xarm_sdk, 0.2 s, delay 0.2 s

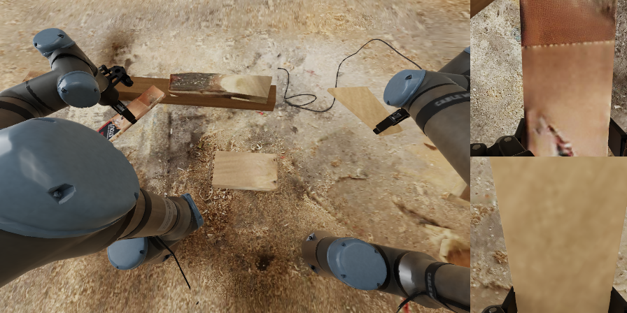R 436 -501 192, 0 0 -100, 52 -85 0, 83. L 448 465 173, -1 -1 -100, -59 -81 1, 74. Camera 69 2 769, 36 4 -93, 6 -100 -2
right.set_servo_cartesian([435.5, -501.0, 192.2, -179.9, 0.3, 31.4])
right.set_gripper_position(804)
left.set_servo_cartesian([448.4, 464.5, 173.4, 179.4, 0.2, -36.3])
left.set_gripper_position(719)

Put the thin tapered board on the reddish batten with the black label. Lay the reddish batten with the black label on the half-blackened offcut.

right.set_servo_cartesian([436.0, -497.7, 200.0, -179.9, 0.0, 31.4])
right.set_gripper_position(413)
left.set_servo_cartesian([451.5, 460.3, 180.0, 179.5, 0.1, -36.3])
left.set_gripper_position(331)
